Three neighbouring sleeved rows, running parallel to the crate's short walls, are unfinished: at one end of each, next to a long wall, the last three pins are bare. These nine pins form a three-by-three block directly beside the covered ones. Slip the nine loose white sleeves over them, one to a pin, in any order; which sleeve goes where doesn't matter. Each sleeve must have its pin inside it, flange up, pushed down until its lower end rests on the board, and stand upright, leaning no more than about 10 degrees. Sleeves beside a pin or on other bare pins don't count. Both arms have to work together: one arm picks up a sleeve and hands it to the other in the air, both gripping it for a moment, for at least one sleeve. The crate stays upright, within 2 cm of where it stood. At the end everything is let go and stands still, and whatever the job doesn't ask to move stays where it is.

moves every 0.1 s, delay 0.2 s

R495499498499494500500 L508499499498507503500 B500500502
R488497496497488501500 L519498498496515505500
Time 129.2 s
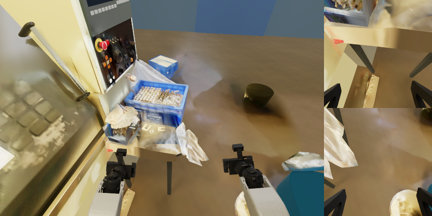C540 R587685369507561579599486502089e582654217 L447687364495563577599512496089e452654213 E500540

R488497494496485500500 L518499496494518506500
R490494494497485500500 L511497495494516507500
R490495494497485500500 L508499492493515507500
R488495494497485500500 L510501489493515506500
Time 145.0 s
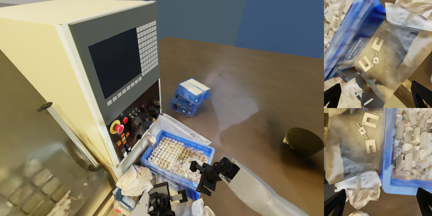C540 R541704343460590518539499592089e616645240 L503703323530588537518533407089e460658198 E500540

B519495505
B519495505
B519495505
B519495506
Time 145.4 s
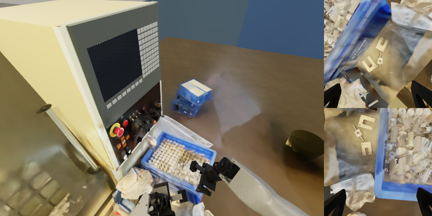C540 R541702342460590518539499592089e616642239 L502700321530588537518533407089e460655196 E500540

B519495506
B519496506
B519496505
B519496505
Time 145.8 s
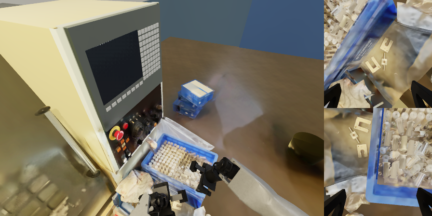C541 R543697344460590517538499592089e619637241 L505695323529588537519533407089e463650198 E500540

B519496505
B519496505
B519496506
B519497506
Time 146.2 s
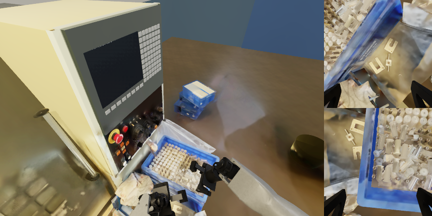C541 R540702344461590518540499592089e614642240 L502700324530588536517533407089e458655199 E500540

B520497506
B520497505
B520497505
B520497505
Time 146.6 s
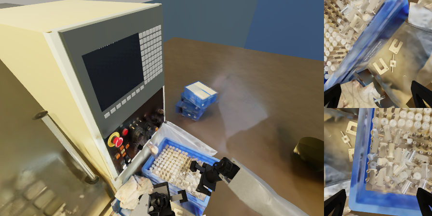C541 R539700342460590517539499592089e615641240 L501699322529588537519533407089e459654197 E500540

B519497505
B514498504
B509499503
B505500501
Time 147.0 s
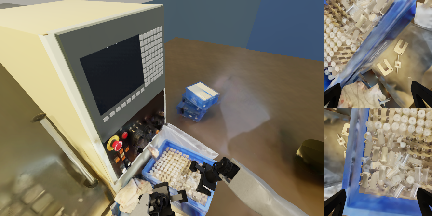C540 R539700347461590518541499591089e612640242 L500698327530588536516533407089e455653202 E500540

hold
hold
hold
hold
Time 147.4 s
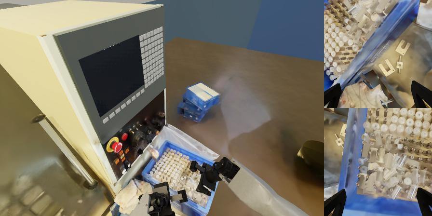C541 R544704344460590517539499592089e620644241 L506702324529588537519533407089e464658199 E500540

R502511491496502495460 L501501502503507501460
R504523481493503491460 L503503503506514501460
R502520483494502493460 L500504502504512501460
R503520484494503493465 L498503504504511502477
R507525484493505490480 L501502506506514502493
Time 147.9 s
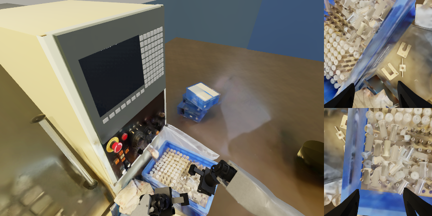C541 R545708340467593513540501591047e620644241 L509703323534587537508537407046e461657199 E500540

R505522485495503492493 L501501505505511501500
R501523486495502493500e470516485 L499503504504511501500
R503526487494504491500e449525475 L502503504505513501500
R499526486494505493500e448524476 L500502504504511501500
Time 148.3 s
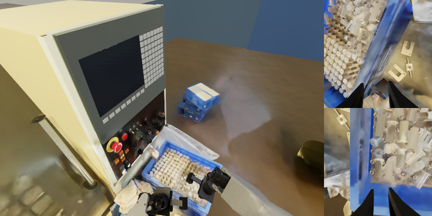C541 R546716333478597507544503590018e616646240 L509704325538585537492543410031e455657202 E500540

R487530479493502498500e457517481 L498502505505511502500
R483528486496500501500 L502503505506515502500
R492515496 L501503504504511501500
R502505502 L498502506504510501500
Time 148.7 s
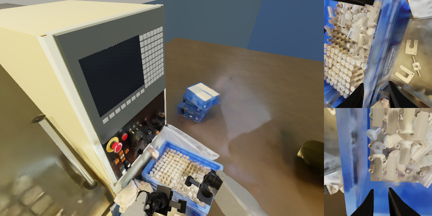C541 R544726329484599502547505588018e602653234 L511706326544583535473549417031e449657205 E500540

R503500502e486503495 L501502506506514501500
R502500501e482504493 L503504506507518502500e475494520
R498501500 L500504507508518502500e475494522
R492504492 L497503508508518503500
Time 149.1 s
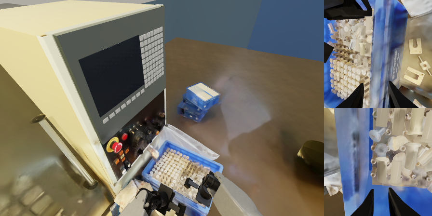C541 R547726332486599504548503588018e598654232 L512707327549581533460554426031e444656209 E500540

R501503497 L498504508507517502500
R506499503e480504493 L498502507504510502500
R504498503e477505492 L500501506504510502500
R494500498 L502502505506514501500
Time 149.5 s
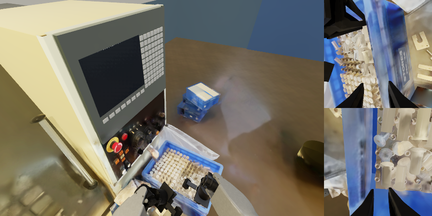C541 R546727331485599503548505588018e595655231 L513709329555579528443560443031e436654217 E500540

R490501493 L502502502504511501500
R504500500e482503493 L496503507504510502500
R509498504e478503493 L499503507506514502500
L499502506505511501500
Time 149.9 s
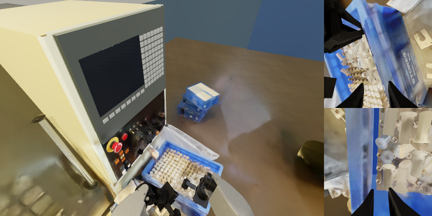C541 R544727331484599503547505588018e590656229 L515710330558578524435562456031e433653221 E500540

R491500495 L497499505502503501500
L498498503e494496505
R507498503 Le495497503
R506498503 L498499500
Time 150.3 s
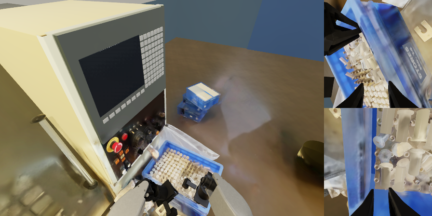C541 R544727331484599503547505588018e586657228 L515710332559578521429563467031e431652226 E500540

L498498502
hold
hold
hold
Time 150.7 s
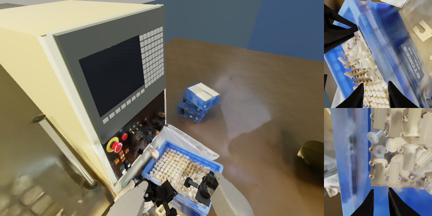C541 R546726332485599503548504588018e586657228 L514711332559578521429562467031e430652226 E500540

hold
hold
hold
hold
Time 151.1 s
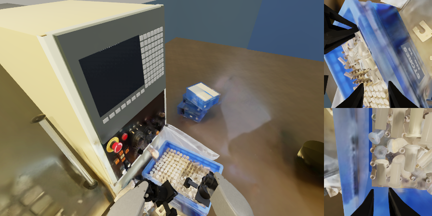C541 R546727331485599503548504588018e586657227 L514711332559578521429562467031e430652226 E500540

R500503500
R499506499
R499507499
R499507500e479501497
R499507501e475501497
R494508499
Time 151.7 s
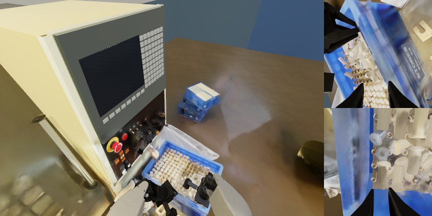C541 R546728331486599503547504588018e584657227 L514711332559578521429562467031e430652226 E500540

R490507497
R497504499
Re492499500
Re493499500
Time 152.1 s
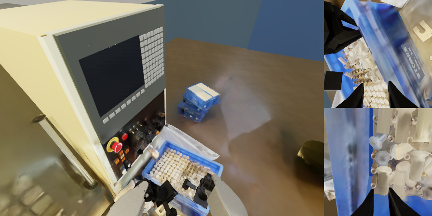C541 R544731331485599503548505588018e578658226 L514711332559578521429563467031e430652226 E500540

hold
R497500498
hold
hold
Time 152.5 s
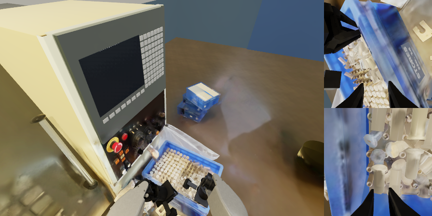C541 R545731332486599504548504588018e576658226 L514711332559578521429563467031e430652226 E500540

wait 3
R499502500
R497505500500501500500
R497504500
R498503501e486499499
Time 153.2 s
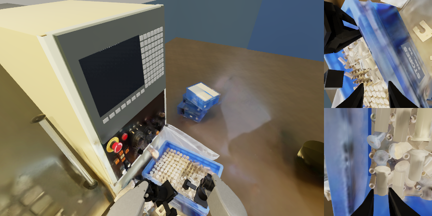C541 R545732332486599503548504588018e576658226 L514711332559578521429563467031e430652226 E500540

R500504501e486499499
R497507500
R495507498
R498504500
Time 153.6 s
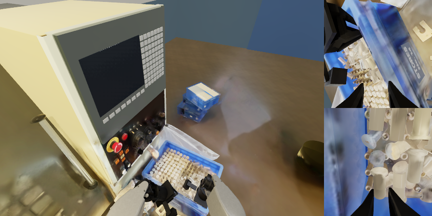C541 R545734332486599504549504587018e572658226 L514711332559578521429563467031e430652226 E500540

hold
hold
hold
hold
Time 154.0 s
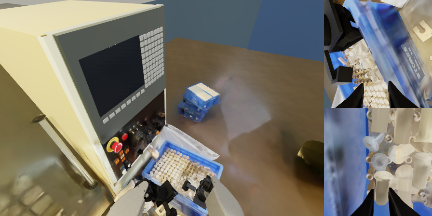C541 R545736332486599504549504587018e571658226 L514711332559578521429563467031e430652226 E500540

R499499500500500501495
R499499500500500501495
R500499500500500501491
R501499500500500500492
R500499500500500500493
R500499500500500500495
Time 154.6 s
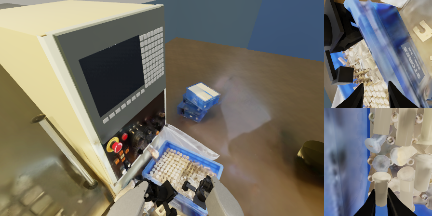C541 R544736332485599504549504587014e571658226 L514711332559578521429563467031e430652226 E500540

R500499500500500500505
R501486500
R500474500
R498472500502496507500
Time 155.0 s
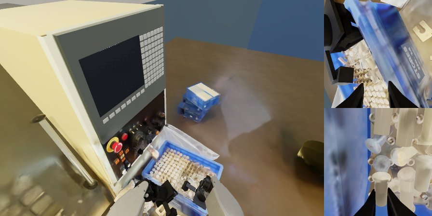C541 R544736332485599503549505587014e571658226 L514711332559578521429563467031e430652226 E500540

R499478504504492512500
R502484504504491514500
R502485506504491514500 Le494496505
R497484508504490515500 Le493496505
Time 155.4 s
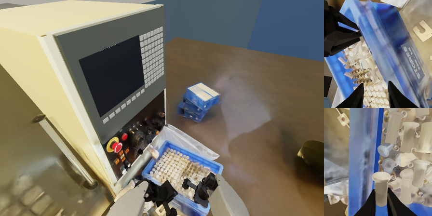C541 R542728331473596503541509591014e574658224 L514711332559578521429563467031e430651226 E500540

R495485510504490514500 L498498502
R495487512505490514500 L498498502
R496488514505491514500
R496490514504491514500 L501500499
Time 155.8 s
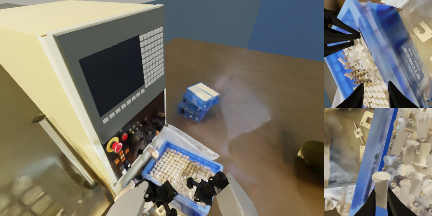C541 R539724332452588501525512596014e577658226 L514711332559578521429563467031e428651227 E500540

R495491514503490514500 L501500499
R495492514503491513500 L510495511499499500500
R496493515503493511500 L517492521498498500500
R497494512503495509500 L522489526e519501525
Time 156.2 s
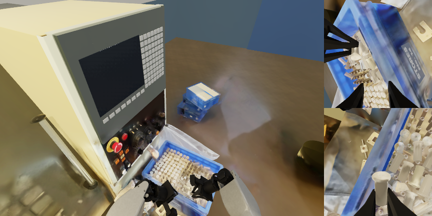C541 R536721336435576497509512599014e577657231 L514711332559578521429562467031e429651228 E500540

R498495508502497505500e507496511 L520488518500499498500e513500519
R499496507502497504500e509496510 L515496512499499499500
R500497506502497504500 L513502508
R502497508501498504500 L511506506498498501500
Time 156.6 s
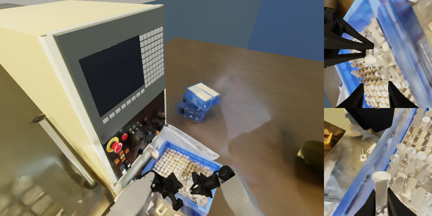C541 R534720338427568494501510599014e578656237 L521708340559578521430563465031e434651235 E500540

R501496507501498504500 L513502505
R500496507501498503500 L513500505
R500495506502498502500 L510499506
R500496505501498502500e509497507 L506501505499499500500
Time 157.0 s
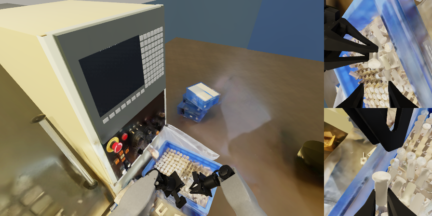C541 R534720340424564492497509600014e579655240 L524710342558579521431561462031e438652238 E500540

R500496505501499503500e510497507 L507501504
R503497506501499502500 L508501504
R505497506 L507500503
R502497505 L504499501
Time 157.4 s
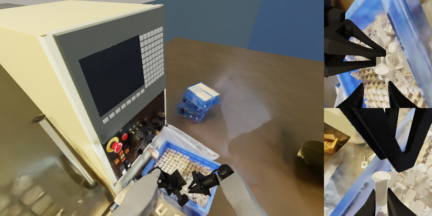C541 R533719340421561490493508599014e581655242 L527711344558579520431561461031e440652239 E500540

R501496504
R501497503
R501497503
R501497503
R501497503
R501497502
R501498501
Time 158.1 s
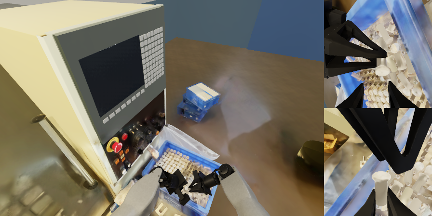C541 R533719341421561490493508599014e581654243 L528711344558579520431561461031e441652240 E500540

hold
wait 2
L502503499
L504506497499500500500
L505508496
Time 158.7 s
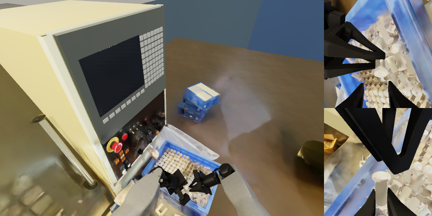C541 R533719341421561490493508599014e581654243 L528711344558579520431561461031e442652240 E500540

L505506497498501499500
L504505498
L503505498
L504503499500501500500
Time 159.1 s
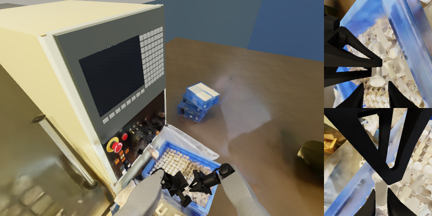C541 R533719341421561490493508599014e581654243 L529714343558579519431560460031e443653240 E500540

L504503500499501501500
L502501501500500501495
L501499502500500500495
L500499501500500500490
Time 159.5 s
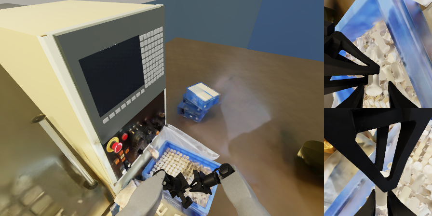C541 R533719341421561490494508599014e581654243 L531716342558580518430560460030e444653241 E500540

L500499501500500500490
L500498501500500500490
L499499500500500500491
L499499500500500500495
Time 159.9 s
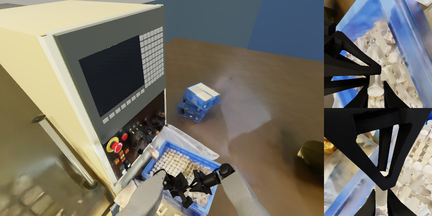C541 R534719341421561490494508599014e581654243 L531716342558579518430560460019e445653241 E500540

L499499501500500500495
L499499500500500500495
L499499500500500500505
hold
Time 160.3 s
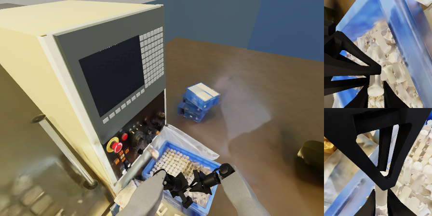C541 R534719341421561490494508599014e581654243 L531716342558579518430560460019e445653241 E500540

hold
R500499500500500500518
R500499500500500500518
R499499500500500500513
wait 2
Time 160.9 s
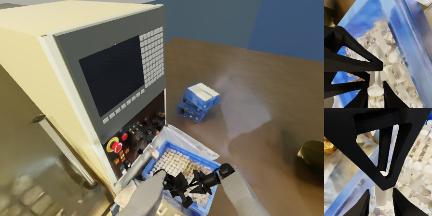C541 R534719341421561490494508599030e581654243 L531716342558579518430560460019e445653241 E500540

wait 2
R511491501 L496493501
R522482502 L491489501
R522482501498504494500 L485490504498496506500
R515487500496508488500e519500486 L477494509496491512500
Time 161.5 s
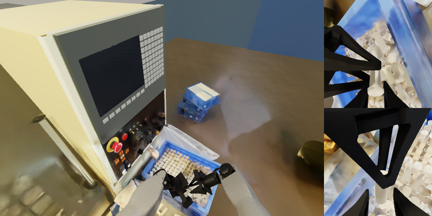C541 R535717341421560490493508599030e582654243 L531715342558580517430559460019e444653241 E500540

R501493492494509486500e514502482 L479498511496488513500
R493497485493509486500 L483498512496489512500
R493498488494510486500 L484498513496489513500
R490498489494509487500 L485498515496489513500
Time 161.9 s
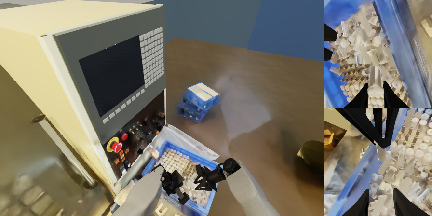C541 R540712342430572494506514599030e588655239 L521715344542589518427545448019e444652242 E500540

R490498490494509487500 L484500515496489513500
R488497491494509487500e501500494 L482502514495489513500
R491497494497505493500e504499498 L482503513495489513500
R497498498 L483503514496489513500
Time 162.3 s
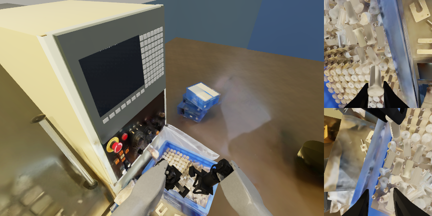C541 R537712338445584496523520595030e587656235 L513715349521596517429527435019e448652246 E500540

R506499503 L484504514496489513500
R505499502 L484504514496489513500
L485506513495489513500
L486506513495489513500
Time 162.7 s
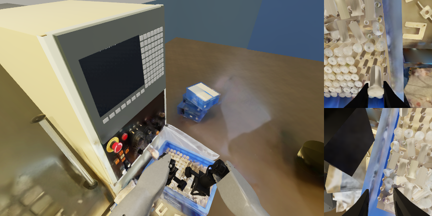C541 R536712337449586496527521594030e588656234 L504718354499599512438509422019e454650253 E500540

L493503509497494508500
L495503508498495507500
L493505507498494508500
L491508505497493509500e510490517
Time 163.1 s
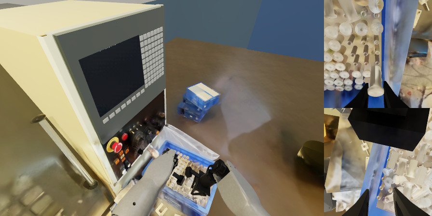C541 R536712337449586496527521594030e588656234 L499720358483598505448495415019e460647261 E500540

Re506498501 L497503504498496505500e505492513
Re506498502 L498501506
R502499500 L497503504
R502498501 L497506502
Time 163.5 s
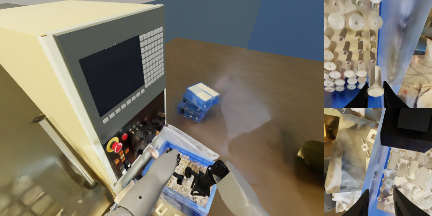C541 R535713336448586495526521594030e588656234 L496723359473596500454487412019e462645265 E500540

L499507501
L500507501
L500505501
L501501502
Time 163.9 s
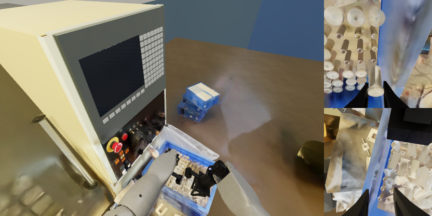C541 R535713336448586495526521594030e589656234 L495726359473596500455487412019e463644266 E500540

L501499501
L502499501
L502499501
L502499501
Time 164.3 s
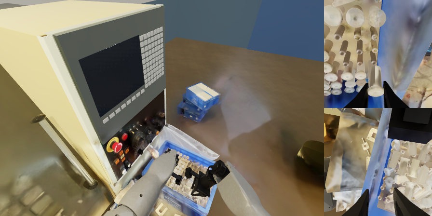C541 R536713336449586495526521594030e589656234 L494727360473596500455487412019e463644266 E500540

L502498501
L501498501
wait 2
L500501500
L500502500
L499504500
L498506500
L497506501
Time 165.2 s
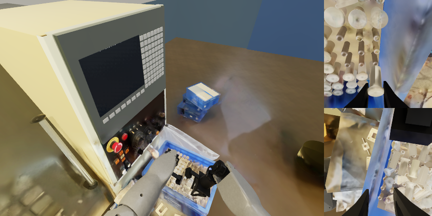C541 R536713336449586495526521594030e589656234 L495727360473596500455488412019e464644267 E500540

L498505500
hold
hold
hold
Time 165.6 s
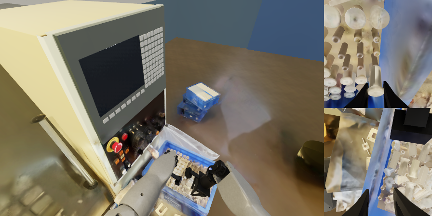C541 R536713336449586495526521594030e589656234 L494730360473596500455487412019e464644267 E500540

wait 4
L499502500
L499505501
L499506501
L500502500
hold
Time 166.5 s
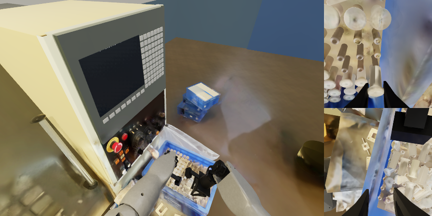C541 R536713336449586495526521594030e589656234 L493731360473596500455487412019e465644267 E500540

hold
hold
L500502500498500500500
L500505501497500501500
L501506502496500502500
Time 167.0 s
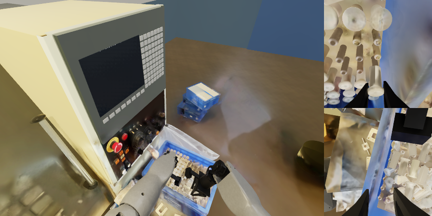C541 R536713336449586495526521594030e589656234 L493732360473596500455487412019e466643268 E500540

L502505502496500503500
L501504501497500502514
L501502502500500500506
hold
